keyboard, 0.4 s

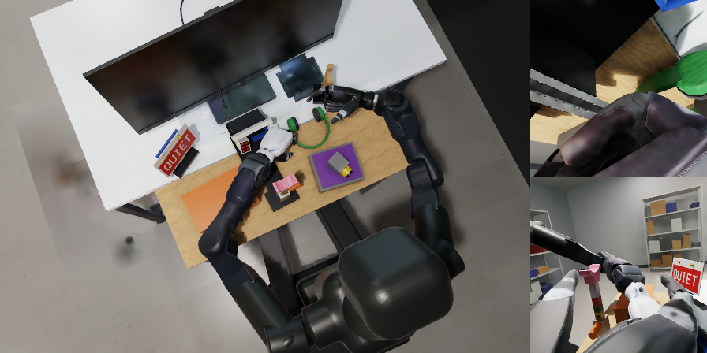R 156 1180 423, -74 -19 -65, -67 15 72, 83, tips 18 71 174, 19 167 186, 0 92 117, -19 97 120, -36 104 117. L 88 1394 370, 50 87 -2, 29 -15 95, 24, tips -3 96 163, -2 140 175, 10 97 113, 24 100 112, 41 104 109. Camera 1456, 0 98 20, 100 0 0

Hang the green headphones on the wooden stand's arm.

R> d16 r10 s20 k11 q3 j7 z6 L> d18 f15 w18 e3 j4 z6
